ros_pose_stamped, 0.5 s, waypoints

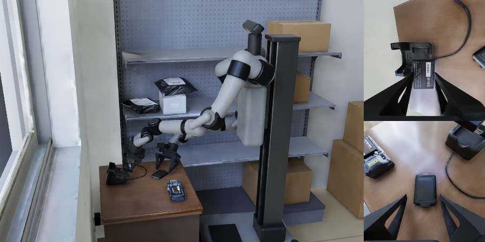R 390 -65 25, 42 54 -73, 78 -63 -2, 73. L 560 7 90, 34 -18 -92, -94 -4 -34, 45. Camera 494 1736 935, -10 -93 -34, -99 11 0
right_pose: {position: {x: 0.3901, y: -0.0650, z: 0.0251}, orientation: {x: -0.840, y: -0.398, z: -0.328, w: 0.169}}
right_gripper: {position: 0.0726}
left_pose: {position: {x: 0.5598, y: 0.0072, z: 0.0900}, orientation: {x: -0.694, y: 0.692, z: -0.189, w: 0.056}}
left_gripper: {position: 0.0452}

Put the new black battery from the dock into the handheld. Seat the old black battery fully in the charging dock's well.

right_pose: {position: {x: 0.3985, y: -0.0619, z: 0.0331}, orientation: {x: -0.836, y: -0.395, z: -0.343, w: 0.167}}
right_gripper: {position: 0.0741}
left_pose: {position: {x: 0.5729, y: -0.0022, z: 0.0820}, orientation: {x: -0.692, y: 0.691, z: -0.201, w: 0.059}}
left_gripper: {position: 0.0341}
